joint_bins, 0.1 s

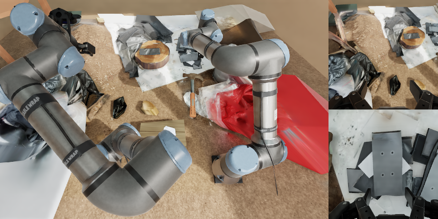R joints -74 -134 -73 -63 90 -83, 755 -220 31, 1 0 -100, 99 16 1, 73. L joints -45 -54 -110 -85 69 42, 380 360 416, 48 -3 -88, -2 -100 2, 88. Camera -194 39 1002, 48 -2 -88, -1 -100 2

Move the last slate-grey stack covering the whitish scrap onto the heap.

128 128 128 127 128 127 211 128 128 128 128 128 128 255
